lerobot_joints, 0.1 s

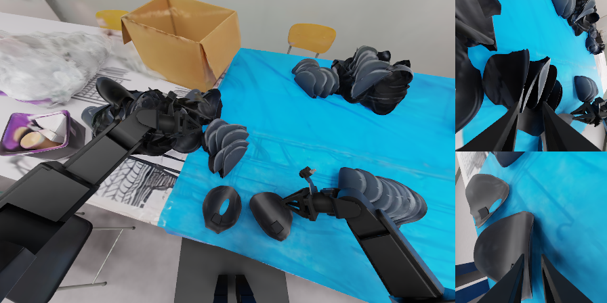R joints 21 27 3 -107 -58 28 66, 321 -168 51, 15 71 -69, 53 -65 -55, 21. L joints 24 -38 -37 95 88 7 -51, 551 132 145, 30 -76 -58, -30 -65 69, 29. Torso joints 42. Base. Camera 216 25 569, 50 0 -87, 0 -100 0
{"right_j1.pos": 21.2, "right_j2.pos": 27.3, "right_j3.pos": 3.0, "right_j4.pos": -107.1, "right_j5.pos": -58.5, "right_j6.pos": 27.7, "right_j7.pos": 66.3, "right_grip.pos": 21, "left_j1.pos": 23.9, "left_j2.pos": -38.0, "left_j3.pos": -36.8, "left_j4.pos": 95.3, "left_j5.pos": 87.9, "left_j6.pos": 7.3, "left_j7.pos": -51.1, "left_grip.pos": 29, "t1.pos": 41.8, "forward.pos": 0.0, "left.pos": 0.0, "turn_left.pos": 0.0}

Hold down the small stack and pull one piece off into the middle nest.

{"right_j1.pos": 21.2, "right_j2.pos": 27.3, "right_j3.pos": 3.0, "right_j4.pos": -107.1, "right_j5.pos": -59.3, "right_j6.pos": 27.7, "right_j7.pos": 66.4, "right_grip.pos": 21, "left_j1.pos": 27.6, "left_j2.pos": -36.4, "left_j3.pos": -39.9, "left_j4.pos": 90.8, "left_j5.pos": 82.9, "left_j6.pos": 3.2, "left_j7.pos": -52.3, "left_grip.pos": 30, "t1.pos": 41.8, "forward.pos": 0.0, "left.pos": 0.0, "turn_left.pos": 0.0}
